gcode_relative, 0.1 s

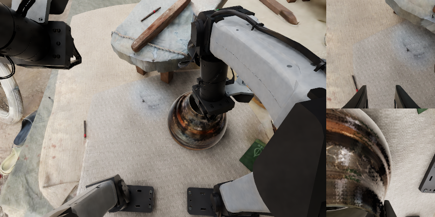R 215 -107 156, -31 -14 -94, -89 -30 33, 6. L 264 214 335, 48 0 -87, -3 -100 -1, 28. Camera 36 6 579, 44 4 -90, 4 -100 -3

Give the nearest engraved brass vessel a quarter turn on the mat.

T1 G91 G1 X-0.4 Y2.3 Z0.1 A-0.1 B0.1 C-3.3 S0.0
T2 G91 G1 X0.0 Y0.0 Z0.0 A0.0 B0.0 C0.0 S27.7
